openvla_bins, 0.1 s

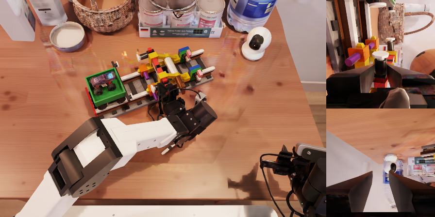R 317 105 667, 13 -46 88, -98 -18 5, 24. L -10 -62 803, -39 -70 59, -3 -64 -77, 19. Camera 784, 3 -44 -90

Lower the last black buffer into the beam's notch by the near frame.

128 128 128 128 128 128 72 128 128 128 128 128 128 18
